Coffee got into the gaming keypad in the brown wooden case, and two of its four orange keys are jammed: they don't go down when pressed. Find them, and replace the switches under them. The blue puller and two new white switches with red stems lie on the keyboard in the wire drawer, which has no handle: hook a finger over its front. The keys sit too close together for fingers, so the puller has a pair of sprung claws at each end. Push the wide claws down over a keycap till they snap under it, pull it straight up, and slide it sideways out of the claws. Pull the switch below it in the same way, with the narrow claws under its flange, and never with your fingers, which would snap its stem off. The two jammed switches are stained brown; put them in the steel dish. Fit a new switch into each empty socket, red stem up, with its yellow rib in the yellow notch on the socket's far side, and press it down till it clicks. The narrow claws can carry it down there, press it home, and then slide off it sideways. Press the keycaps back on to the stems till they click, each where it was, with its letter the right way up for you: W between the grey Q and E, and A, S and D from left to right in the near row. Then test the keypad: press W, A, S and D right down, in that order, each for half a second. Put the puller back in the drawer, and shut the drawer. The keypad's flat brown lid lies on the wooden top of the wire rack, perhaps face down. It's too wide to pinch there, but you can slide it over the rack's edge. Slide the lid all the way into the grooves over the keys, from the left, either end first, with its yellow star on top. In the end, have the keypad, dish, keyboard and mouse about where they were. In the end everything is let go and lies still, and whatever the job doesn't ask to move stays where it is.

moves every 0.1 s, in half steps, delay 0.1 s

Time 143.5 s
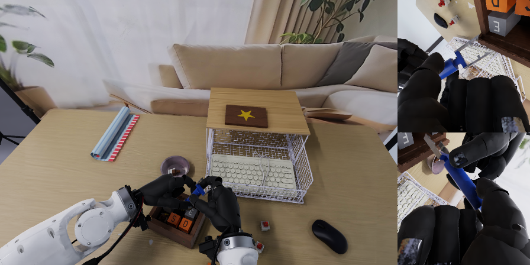C545 R498622325414499552449483416017e548609196 L494633325592522469530509595026e390596247

hold
hold
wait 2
L484496504
L469492509
L457490514
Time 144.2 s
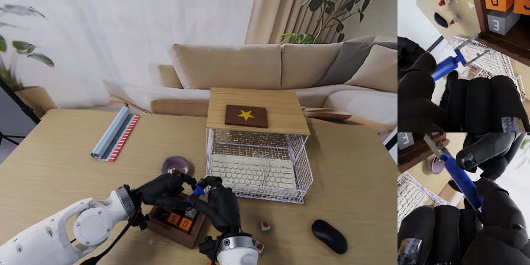C545 R498622325414499552449483416017e548609196 L492632326592522469530509595035e390595247

L457492516
R530504495497512494490 L457496516501498506500
R559508490493522489490 L457500514499496512500
R555508488493520491490 L465498510499498510500
R557506488495520490490 L465500508499496514523
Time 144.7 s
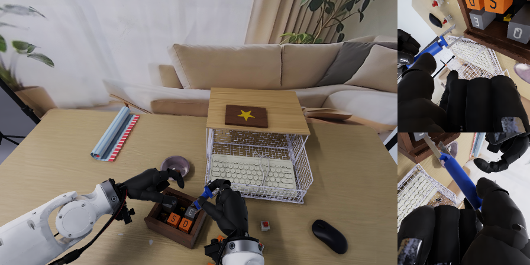C545 R506623324420505560440483422017e547607192 L481631329592526470528512595035e384589246

R567508487493522489490 L457508508498494520523
R565506487493522489490 L456506506500494520511
R565504487495522488490 L454508507500494520500
R569506487493522489490 L450514505498494522500
R567506487493522491490 L450514505498494520500
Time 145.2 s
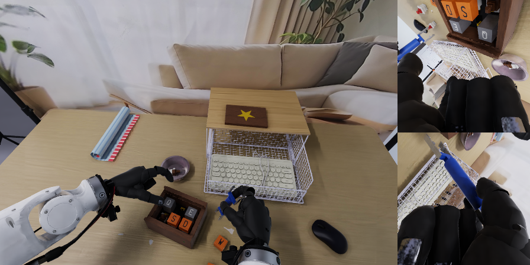C545 R520625321433516572426486434017e546603187 L471634331588540474520517596058e380584244

R567506487495522488490 L448514507498494520500
R569508487493524487490 L442516508498494522500
R561506488493522489490 L448514507498494520500
R555506488495522490490 L448514507498494520500
R553510491493522489490 L446514507498494522500
